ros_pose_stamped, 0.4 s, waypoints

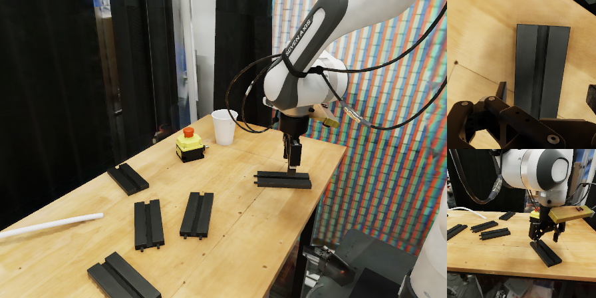R 404 -227 55, -1 0 -100, -60 80 0, 88. Camera 66 455 508, 57 -67 -47, -76 -65 0
pose: {position: {x: 0.4038, y: -0.2266, z: 0.0554}, orientation: {x: 0.316, y: -0.949, z: 0.000, w: 0.003}}
gripper: {position: 0.0882}

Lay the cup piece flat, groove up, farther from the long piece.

pose: {position: {x: 0.4070, y: -0.2292, z: 0.0071}, orientation: {x: 0.312, y: -0.950, z: 0.000, w: 0.002}}
